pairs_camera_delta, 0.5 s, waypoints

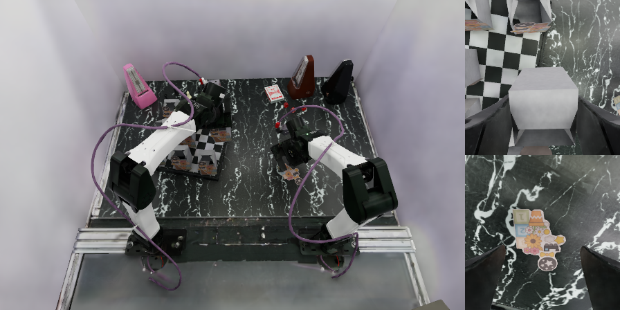R 228 34 1005, -11 18 98, 91 -38 17, 88. L -50 -118 941, 15 -18 97, 98 -6 -16, 62. Camera 956, -3 -48 -88

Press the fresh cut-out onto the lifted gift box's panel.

R: position x=+2 y=+1 z=-1 rotation rx=-0.2 ry=+0.4 rz=+0.1 grip=+1 | L: position x=-24 y=-25 z=-11 rotation rx=+7.0 ry=-1.8 rz=-0.9 grip=-4
